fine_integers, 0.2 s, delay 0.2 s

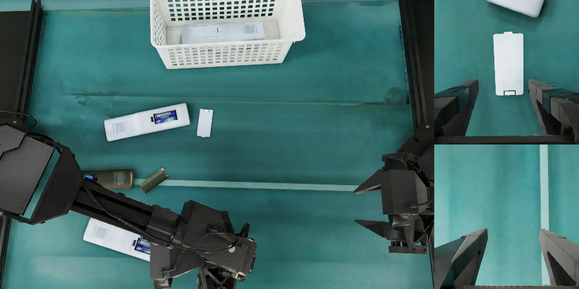R -87 -238 140, 2 57 -82, 100 -2 0, 39. L -174 27 37, -2 28 -96, 100 5 -1, 40. Camera -164 3 809, 26 0 -96, 1 -100 0
-8702,-23832,14038,-18999,-18572,-5980,3942,-17380,2683,3724,-20120,-21160,-2738,4032

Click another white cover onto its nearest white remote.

-8709,-23834,14039,-19009,-18586,-5967,3992,-17092,2848,2203,-19910,-21313,-2886,3974
